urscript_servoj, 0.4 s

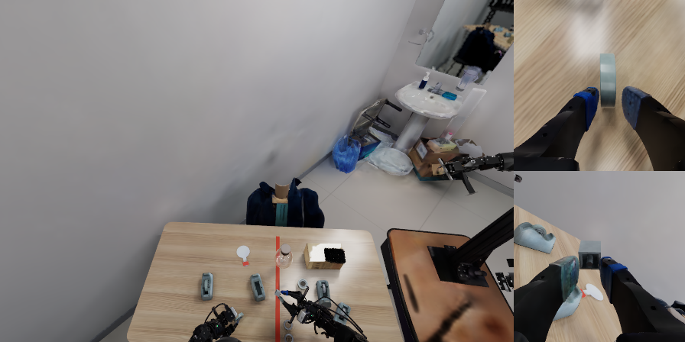R joints 22 27 -67 49 2 -11 72, 265 -9 171, 35 90 24, 68 -42 60, 17. L joints 18 -53 28 82 -19 -24 -6, 192 182 39, 45 -54 -71, -77 -64 -1, 20. Camera -69 66 1278, 68 4 -73, 6 -100 -1
servoj([0.3877, 0.4799, -1.1772, 0.8574, 0.0305, -0.1940, 1.2482]) # right
rq_move(209) # right
servoj([0.3086, -0.9190, 0.4871, 1.4248, -0.3273, -0.4134, -0.1128]) # left
rq_move(199) # left

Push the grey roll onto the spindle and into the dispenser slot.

rq_move(247) # right
servoj([0.3115, -0.9140, 0.4887, 1.4317, -0.3276, -0.4057, -0.1065]) # left
rq_move(202) # left
